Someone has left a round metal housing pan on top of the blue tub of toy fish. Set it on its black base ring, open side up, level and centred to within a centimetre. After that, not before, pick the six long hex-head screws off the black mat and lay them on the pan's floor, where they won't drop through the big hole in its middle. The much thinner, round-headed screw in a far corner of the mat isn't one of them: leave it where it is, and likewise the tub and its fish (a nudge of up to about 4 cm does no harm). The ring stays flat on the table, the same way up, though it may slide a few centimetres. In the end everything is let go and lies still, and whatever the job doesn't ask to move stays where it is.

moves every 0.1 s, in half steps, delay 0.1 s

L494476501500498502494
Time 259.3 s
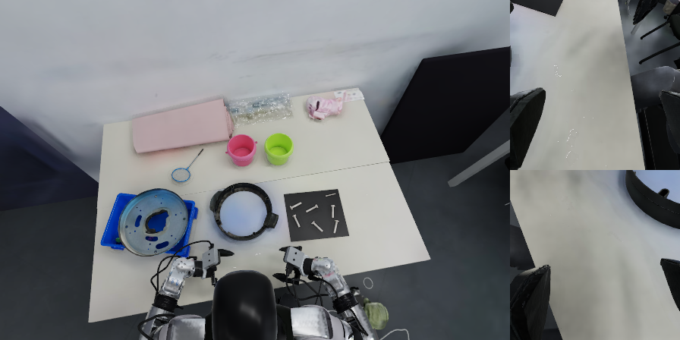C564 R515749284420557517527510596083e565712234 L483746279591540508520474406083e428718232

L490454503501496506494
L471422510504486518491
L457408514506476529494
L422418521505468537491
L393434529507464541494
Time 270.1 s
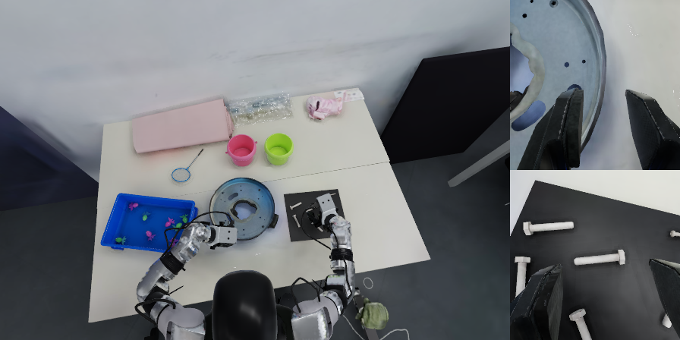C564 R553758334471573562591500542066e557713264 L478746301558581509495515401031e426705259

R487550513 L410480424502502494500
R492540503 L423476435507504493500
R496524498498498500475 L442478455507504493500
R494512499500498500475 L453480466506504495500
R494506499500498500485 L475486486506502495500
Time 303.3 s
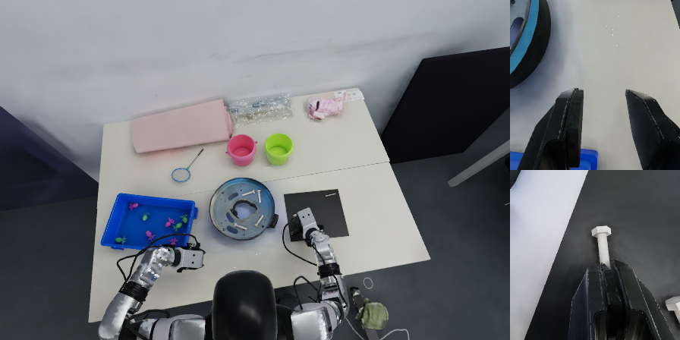C564 R538766323470574561590499544008e554720254 L456743285560580509495516401031e414693239

R494502499
R496502498
hold
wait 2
R496478500
R494452499
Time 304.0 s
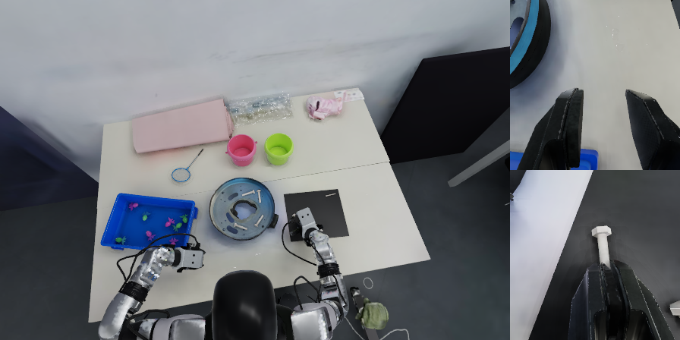C564 R537766323470573561589500545008e554720255 L456743285560580509495516401031e414693239

R471422506502494502493
R451404514506492504493
R418400517506486504493
R402404516506486504493
R384420514504484504493
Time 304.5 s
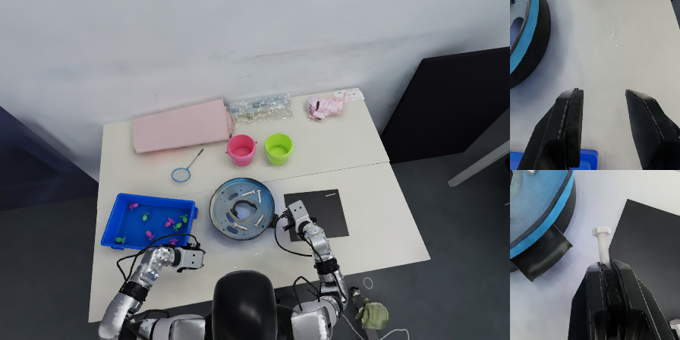C564 R526750326464572559586500551008e552719260 L456743285560580509495516401031e414693239

R377438512502484502493
R368466513502482500493
R364486515502482500493
R366502519502484498493
R367502525506486499493
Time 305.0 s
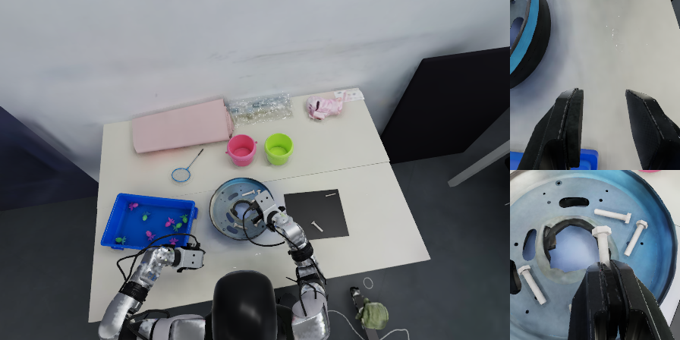C564 R496739329453569555577503563008e536717273 L456743285560580509495516401031e414693239

R367506525506486499493
R367512525506486499493
R400542522506486499493
R434572517506488501493
R471574512506494501493
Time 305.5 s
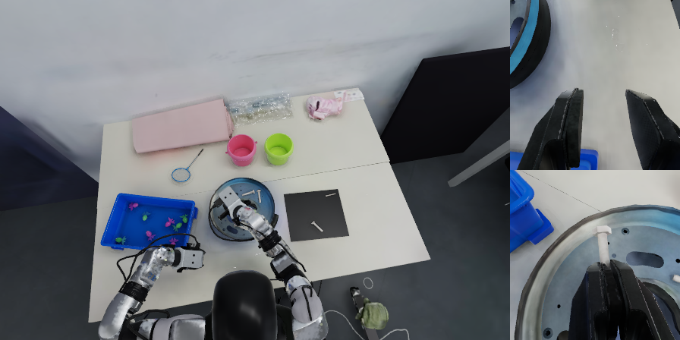C564 R470744334447568551570502571008e519712278 L456743285560580509495516401031e414693239

R481554508508496501493
R491526509508498501493
R494516505
R494502503504498500514
R496500500502498498513
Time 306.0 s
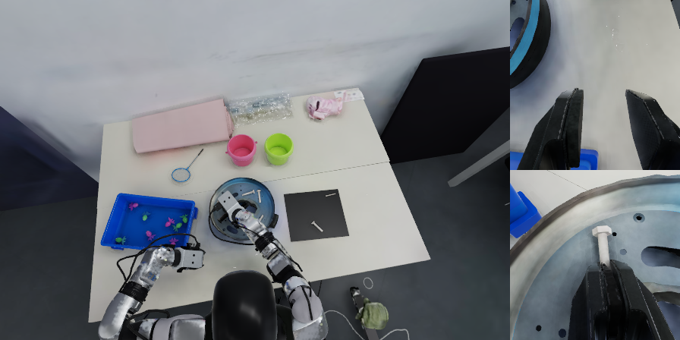C564 R468755335446566552570501572008e516712277 L456743285560580509495516401031e414693239

R496498500502498498510
R494496499
R494496499
R496496500
R496496500
R496496500
R498496502
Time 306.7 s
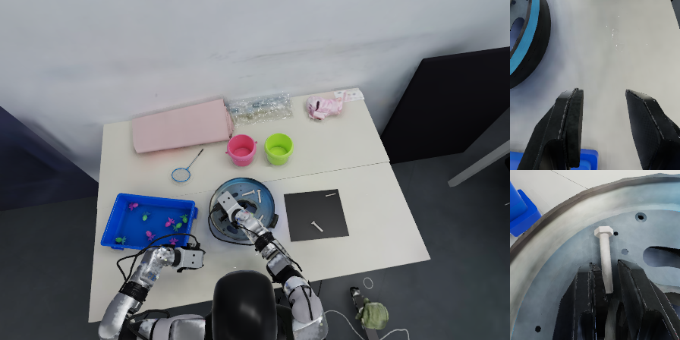C564 R467755335446566552569500572019e516712277 L456743285560580509495516401031e414693239

hold
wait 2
R502474502
R502450500
R533434493498500500500
R565436487494502499500
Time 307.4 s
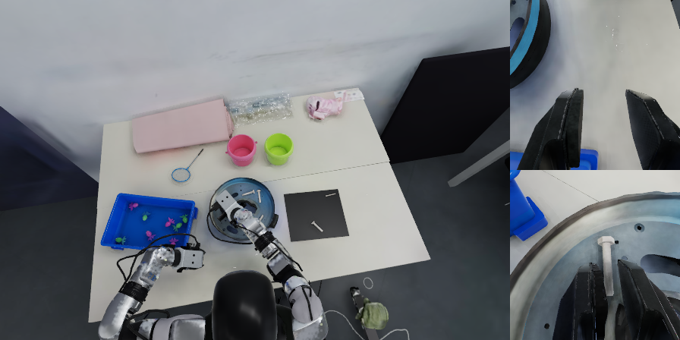C564 R468750335446567551568498573019e518712278 L456743285560580509495516401031e414693239

R604458479492500499500
R619478468492498499500
R631490465492498497500
R625488464492496499500
R629488469492498499505
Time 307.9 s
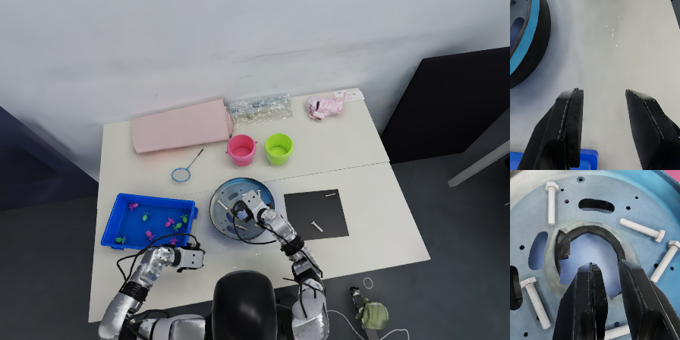C564 R494744330451572549569498572019e537715275 L456743285560580509495516401031e414693239

R631490469494498501505
R631498471494498501500
R633504475496500502500
R628520479496500502500
R628534481496500500500
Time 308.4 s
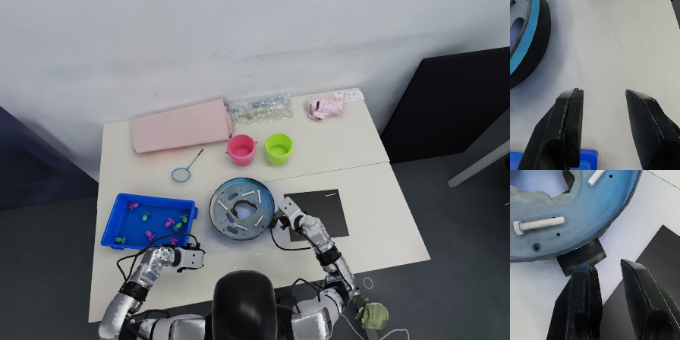C564 R524747323453577543568500574023e558711265 L456743285560580509495516401031e414693239

R630544485498502498505
R634546487500502496505
R621540490500504496505
R609534491501504494500
R587524491501504494500
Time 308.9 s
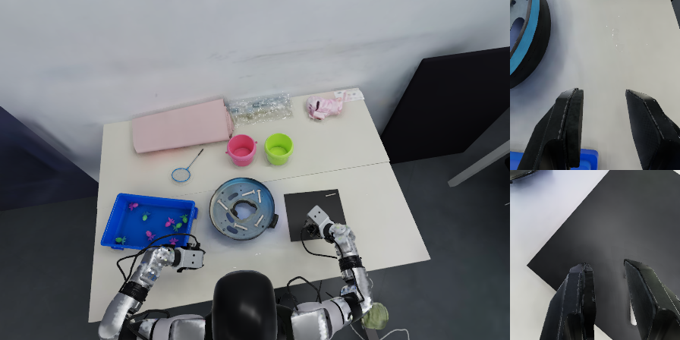C564 R547757318453579540567502574029e565708257 L456743285560580509495516401031e414693239

R573520490498504496500
R549510492
R532502497
R518498498
R518498498
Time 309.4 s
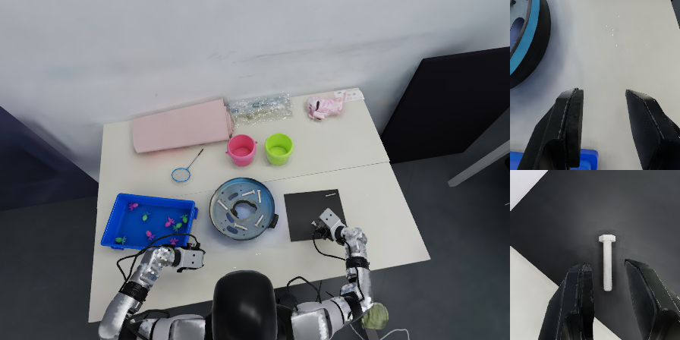C564 R556760317454579540567502574029e565707258 L456743285560580509495516401031e414693239

R516498499
R516498499
R514498499
R510496501
R506498499
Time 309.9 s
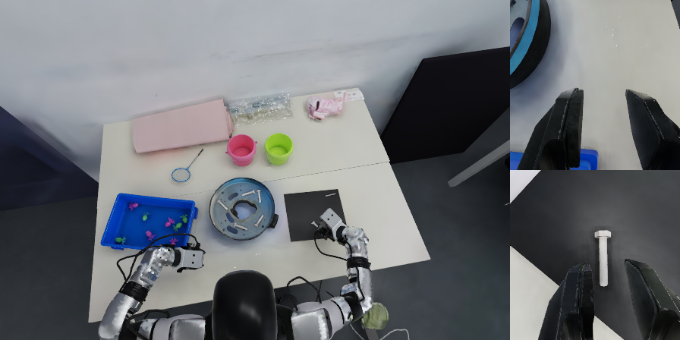C564 R558760317455580540568501574030e566707258 L456743285560580509495516401031e414693239

hold
hold
hold
hold
R496510504
R492520505
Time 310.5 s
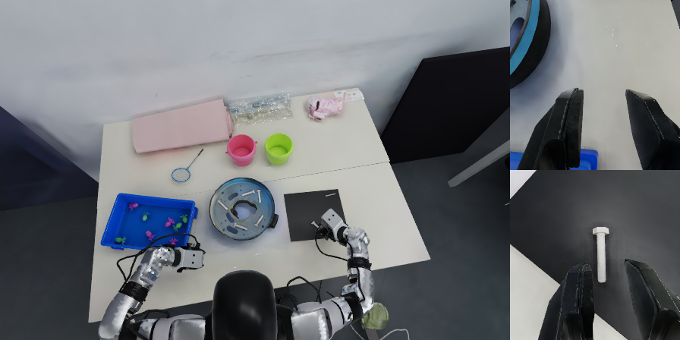C564 R558760317455580540568501573030e565707258 L456743285560580509495516401031e414693239

R490530505
R490534503
R494528503
R496522502
R496514498500498498470
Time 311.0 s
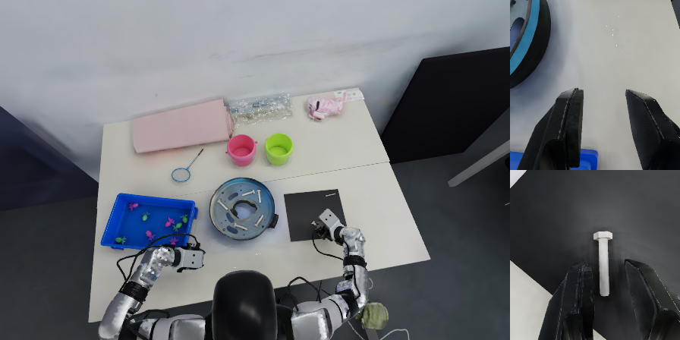C564 R557764318455579541568502573030e563709260 L456743285560580509495516401031e414693239

R496508498500498498470
R496504500500498498483
R496504498498498500493
R496506498498498500493
R496504498498498500493
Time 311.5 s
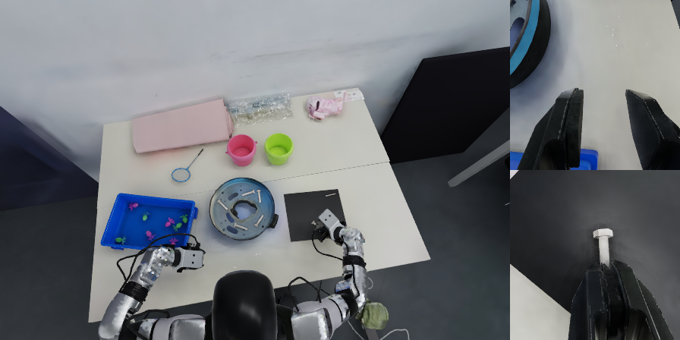C564 R557765319455579541568501573007e563709260 L456743285560580509495516401031e414693239

R498504498
R498504498
R498504498
R498504498
R498504496
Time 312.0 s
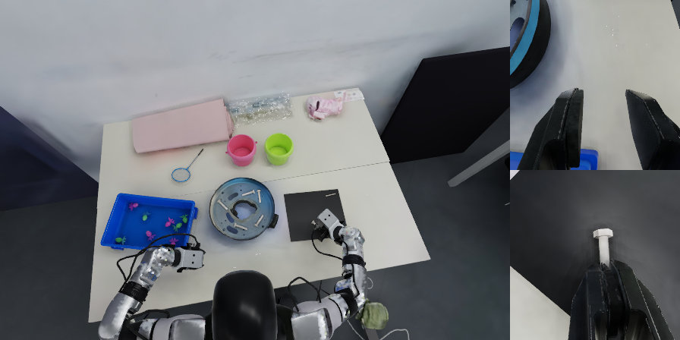C564 R556765319455579541568500574007e563709260 L456743285560580509495516401031e414693239

R500504496
R498504496
R498504496
R496480498
R492456497
R466430501
R439410515508498505493
R400408518508494505493
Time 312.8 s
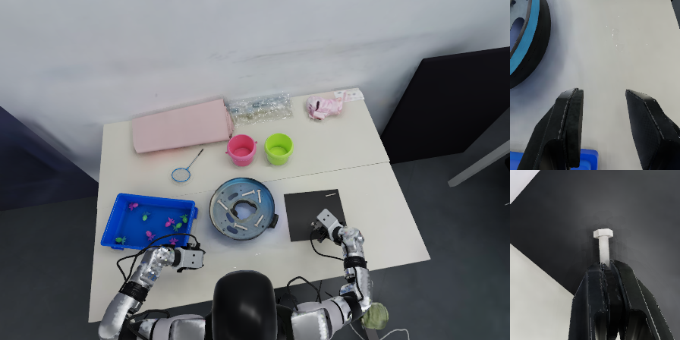C564 R554760317456582537567502574007e565708258 L456743285560580509495516401031e414693239

R382414516506494502493
R368422513504492502493
R365434509504492502493
R363458502502492502493
R363474502500494500493
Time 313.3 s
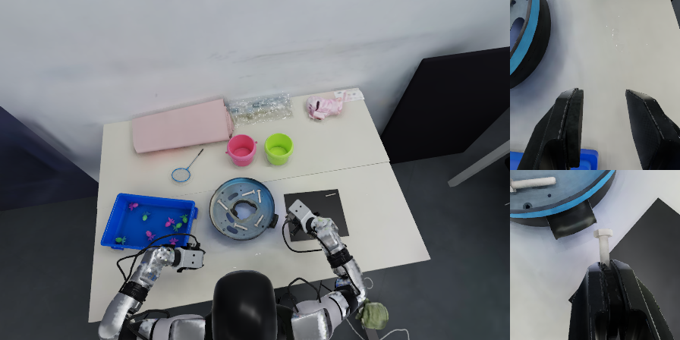C564 R527745320453580537563501578007e561708264 L456743285560580509495516401031e414693239

R363486502500494500493
R365492505500492498493
R369496505502492496493
R373496511502496496493
R373498511502496496493
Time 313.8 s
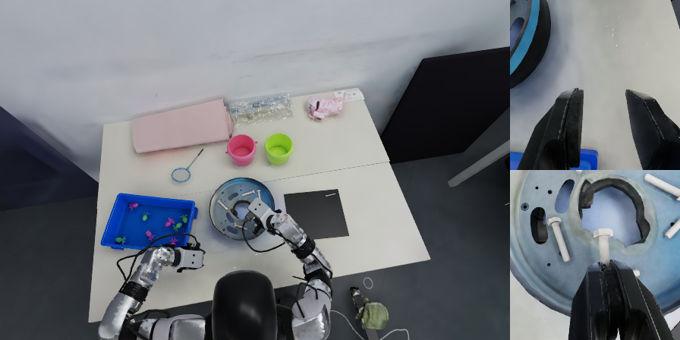C564 R495743320449580532557503582007e541713276 L456743285560580509495516401031e414693239

R372498513504496496493
R396520515504496496493
R416540515504498498493
R454546516506500499493
R475540514508498501493
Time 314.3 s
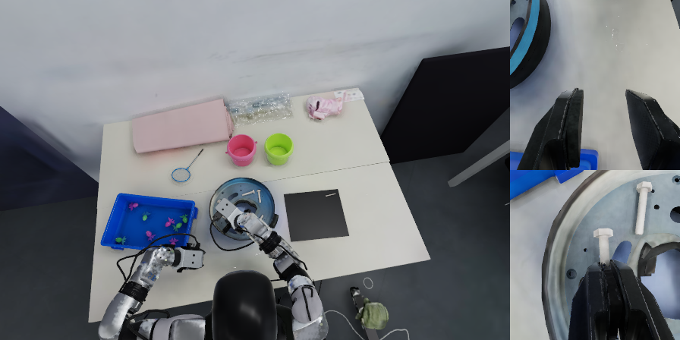C564 R471749320450582530555503583007e521712279 L456743285560580509495516401031e414693239

R491522513508498503493
R491514507506498502493
R490500505506498502514
R492498501504498500513
R494496501502498500510
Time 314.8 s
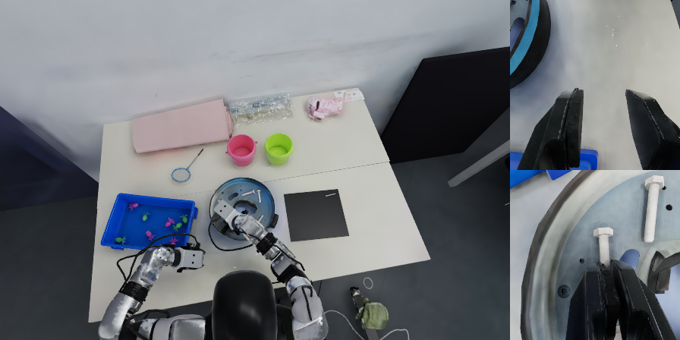C564 R470754322451581533556501583014e519712278 L456743285560580509495516401031e414693239

R494494499
R492494499
R492494499
R494494499
R496494502
R496494502
R496494502
R498494502
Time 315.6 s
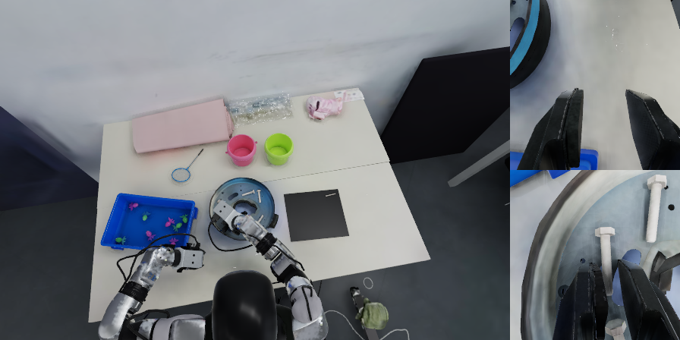C564 R470755322451581532555500583019e519712278 L456743285560580509495516401031e414693239

R498496502
R498496502
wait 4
R502476500
R504454500
R530438499
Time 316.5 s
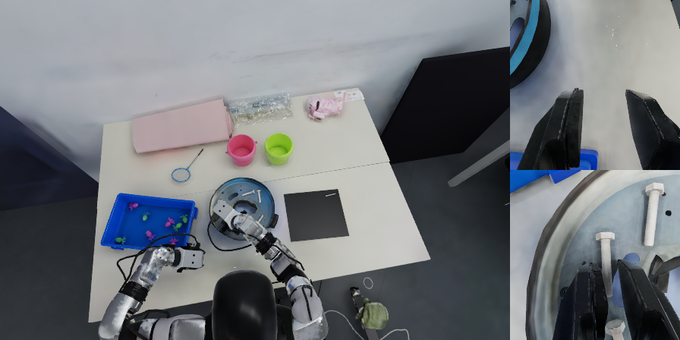C564 R469752322450580533554500584019e520712278 L456743285560580509495516401031e414693239

R556436497
R595456494
R616480486
R632496487
R624494486
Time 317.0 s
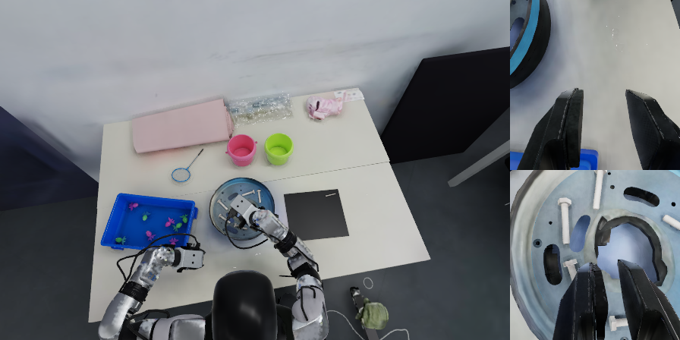C564 R488743323452581534556498583019e534711279 L456743285560580509495516401031e414693239

R621492490499498506500
R621492492499498506500
R609492495499498506500
R597490498501498506500
R574492500501500506500
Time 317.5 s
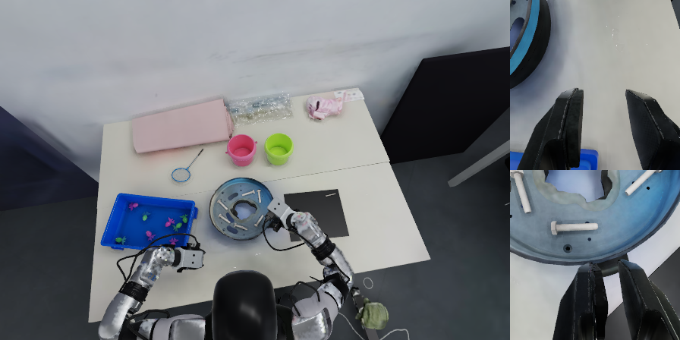C564 R516743320451581532555500584019e556707271 L456743285560580509495516401031e414693239

R566494504
R538494503
R524496504
R512498503
R514498503
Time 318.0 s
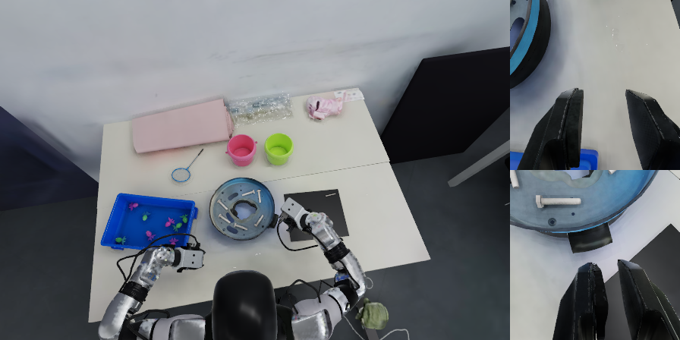C564 R524742320449580532553500585019e562704267 L456743285560580509495516401031e414693239

R514500503
R514500503
R510500503
R506498501
R504500500
